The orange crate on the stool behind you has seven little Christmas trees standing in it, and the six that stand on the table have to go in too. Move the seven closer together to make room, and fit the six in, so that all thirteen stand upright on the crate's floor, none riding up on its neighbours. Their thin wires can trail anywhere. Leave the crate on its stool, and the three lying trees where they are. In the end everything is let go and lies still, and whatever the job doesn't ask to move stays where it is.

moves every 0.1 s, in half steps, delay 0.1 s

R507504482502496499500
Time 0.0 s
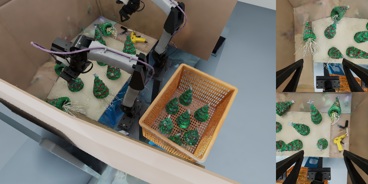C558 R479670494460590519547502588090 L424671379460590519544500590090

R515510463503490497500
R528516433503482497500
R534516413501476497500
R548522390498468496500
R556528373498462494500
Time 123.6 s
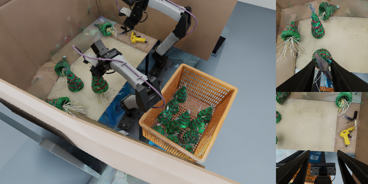C558 R484679479464592517545501589062 L441693399446581524544502590034

L493468505508500508490
L493468505508500508490
L492466508508500509490
L492470506508500509490
L493478503505500507490
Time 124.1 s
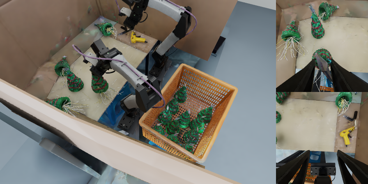C558 R484679479464592517545501589062 L441691399445580525544502590034

L494486502504498505490
L495490504
L496494502
L496496500
L496496500
L498496501
hold
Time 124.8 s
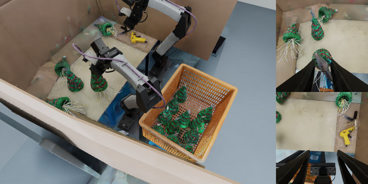C558 R484679479464592517545501589062 L441689400444579526544501590034

hold
hold
hold
hold
L522502499498508501490
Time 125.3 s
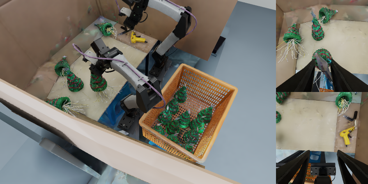C558 R484679479464592517545501589062 L441689400444578526543501590034

L544506501497516499490
L576508504495528498490
L598520501491536493490
L624532499485548491490
L638538497483558492490
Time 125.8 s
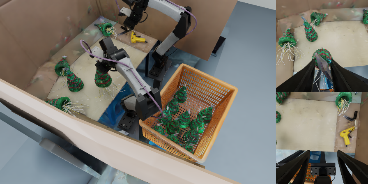C558 R484679479465592517545501589062 L454684403447574541561499579034

L644538496482566493490
L643536497482570495490
L637534500484570498490
L633530501487570499490
L637526504488568503490
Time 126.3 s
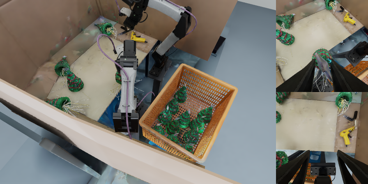C558 R484679479465592517545501589062 L485684407478574563594498534034

L639522505491568504490
L650520505491564504490
L654512508494560502490
L657506506499554503490
L661500504503550501490
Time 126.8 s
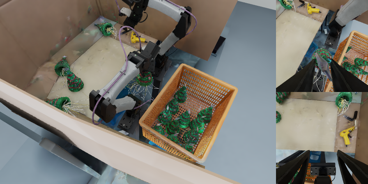C558 R484679479465592517545501589062 L516686407510577563599500484034

L663498499504542498490
L664500497502538499490
L664498492504534498490
L664500492504532498490
L664516492504528498490
